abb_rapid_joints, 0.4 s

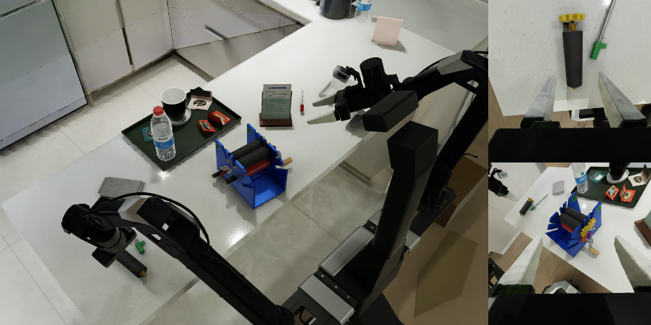R joints 20 82 -35 -23 19 6, 324 -148 271, 68 61 -41, 55 -79 -27, 98. L joints 22 134 -106 50 -15 12, 429 465 102, 24 -17 -96, 13 -97 21, 56. Camera -235 649 1148, 48 -45 -75, -69 -73 0
T_ROB_R: MoveAbsJ [20.4,82.4,-35.4,-23.0,19.2,6.3], vmax, fine, tool0;
T_ROB_R: g_MoveTo 98.0;
T_ROB_L: MoveAbsJ [21.5,133.7,-106.3,50.3,-15.0,12.2], vmax, fine, tool0;
T_ROB_L: g_MoveTo 56.1;

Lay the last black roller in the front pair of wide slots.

T_ROB_R: g_MoveTo 99.0;
T_ROB_L: MoveAbsJ [20.4,136.8,-97.9,39.3,-14.8,11.2], vmax, fine, tool0;
T_ROB_L: g_MoveTo 57.2;
